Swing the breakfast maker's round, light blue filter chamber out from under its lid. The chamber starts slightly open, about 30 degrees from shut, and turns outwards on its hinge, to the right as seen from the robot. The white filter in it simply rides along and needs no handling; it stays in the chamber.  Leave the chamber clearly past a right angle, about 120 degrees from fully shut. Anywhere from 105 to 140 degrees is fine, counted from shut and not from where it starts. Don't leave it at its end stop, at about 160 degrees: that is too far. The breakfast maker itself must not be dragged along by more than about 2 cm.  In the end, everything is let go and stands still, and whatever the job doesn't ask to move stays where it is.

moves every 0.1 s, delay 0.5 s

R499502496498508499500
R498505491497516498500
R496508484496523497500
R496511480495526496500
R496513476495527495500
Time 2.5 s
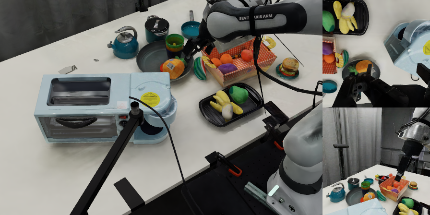C551 R527706466475597508422485439088e615609371

R497514473495528495500
R497515470496528495500
R497516468496528495500
R497517466496529496500
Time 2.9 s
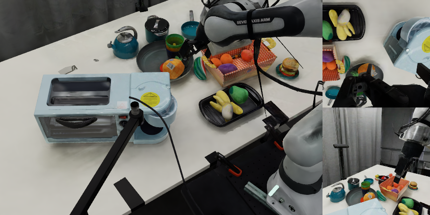C551 R525707463477597508414484451088e614609370

R497516466495529496500
R497516465495529497500
R496515465495529497500
R498509476496521498500
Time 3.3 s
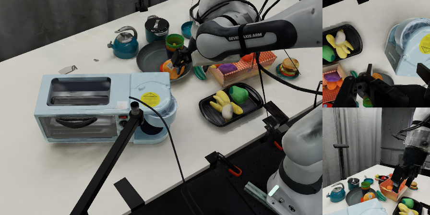C551 R521712454484598508404486477088e611609368

R498508478496520498500
R498508480496520499500
R497508481496519499500
R497508482496518499500
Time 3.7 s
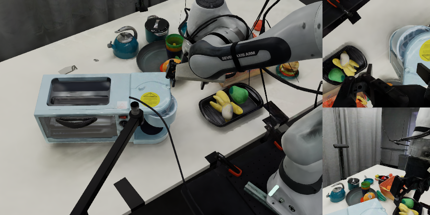C551 R519718443490599507401490505088e609610365

R497507484496518499500
R498506487496517499500
R498505489496515499500
R498504492496511499500
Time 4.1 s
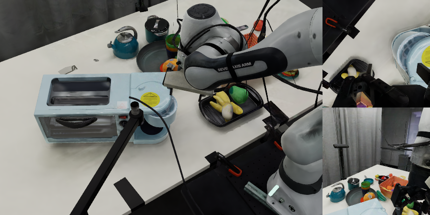C551 R517721436494600506403493524088e607610364

R497503492496512499500
R496503491495515499500
R495502490495517498500
R495501492495515499500
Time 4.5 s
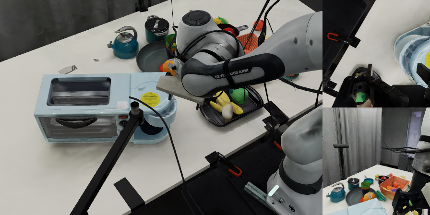C551 R516724431496600504409495540088e606610363

R495499495496511499500
R495498497497507500500
R495498498497505500500
R496497497498503500500
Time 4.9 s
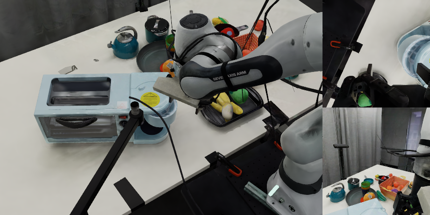C551 R516725429498600503413497549088e605610363

R496497497498503500500
R496497498498503500500
R496497498498503500500
R496497498498503500500
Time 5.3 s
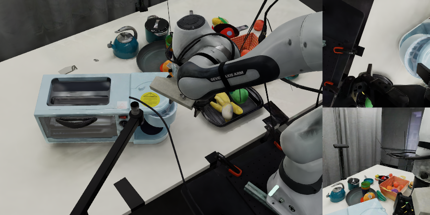C551 R516726428499600501417499556088e604610363

R496497498498503500500
R496497498498503500500
R496497498498503500500
R497497499497503500500
R497497499498503501500
R498498500
R498499499
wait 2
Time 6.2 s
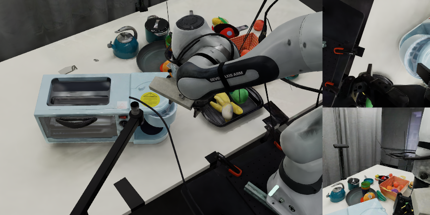C551 R515726428499600501418499557088e604610363

hold
R499506499
R500512499499500500500
R500520499
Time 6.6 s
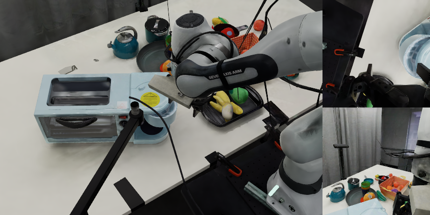C551 R515725428499600500419499558088e603610363

R500527500
R500528502
R501527502
R501523502
R501520502
R502517503
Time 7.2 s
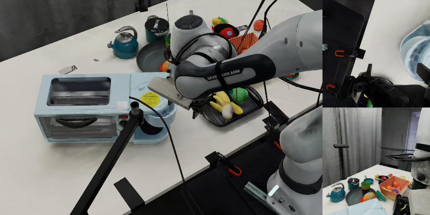C551 R515728427500600499419500558088e602610364

R502515503
R503514503
R503513503
R503513503503499500500
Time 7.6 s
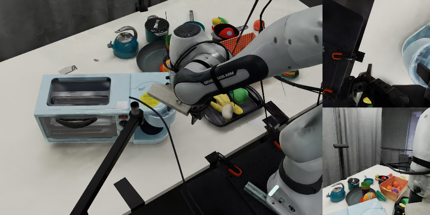C551 R514734427499600497419501558088e599609369

R503512504503499500500
R507511505503495500500
R512510507503492500500
R519511510503485500500
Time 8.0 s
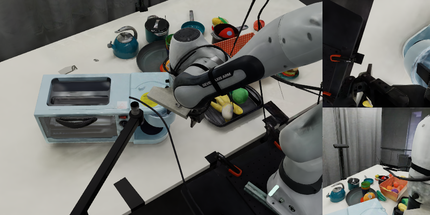C551 R514738427499600497419501559088e597609371

R526511513503478499500
R533512516503473499500
R536511518503470499500
R536510520503469499500
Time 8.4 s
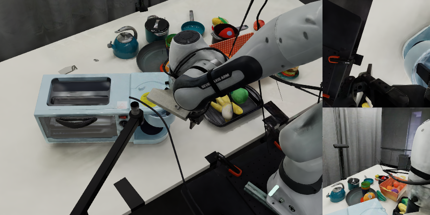C551 R513740427498600497419500558088e596608373

R535508520504468499500
R532506521504467499500
R530504521504467499500
R527503523504467500500
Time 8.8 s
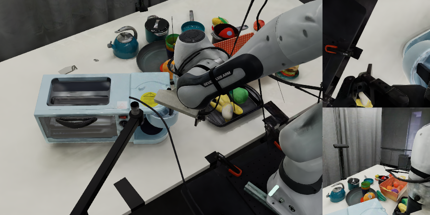C551 R518741430498600496410500543088e596608374

R525503524504467500500
R522503526504466500500
R519503526504466500500
R515504527504466499500
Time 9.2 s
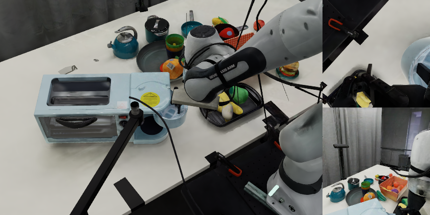C551 R526743436498600495401499516088e598608375

R511505528503467499500
R508505529502467499500
R505506530501467499500
R503506532502466499500
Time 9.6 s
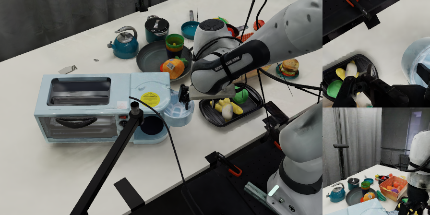C551 R532743444499600496401498487088e599608377

R500506533502466499500
R498506532502467498500
R496506531502468498500
R495506527502472498500
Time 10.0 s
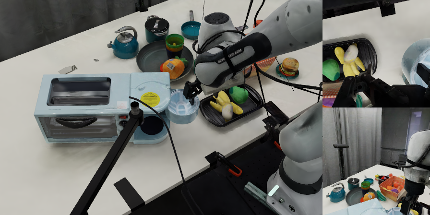C551 R535742452499600497409498459088e599607381

R495506523502475498500
R496505517502480498500
R498504513502484498500
R500497508502488498500
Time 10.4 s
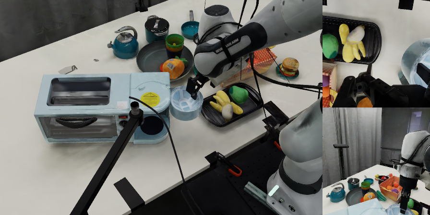C551 R536742461499600497425497434088e597608388

R502489505502491498500
R503472503502493498500
R504457502502494498500
R505442500502494498500
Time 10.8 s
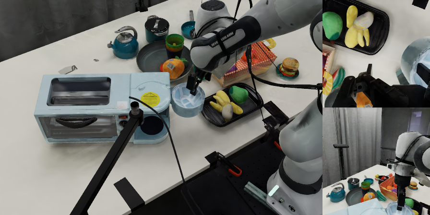C551 R533743468499600497440497420088e594608394

R506433498503494499500
R507448496503495499500
R507467494503495500500
R508485494502495500500
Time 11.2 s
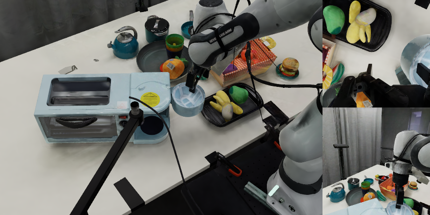C551 R532741469499600497443497418088e594608394

R507496494501495499500
R507499494501496499500
R506499494501496499500
R506499495501496499500
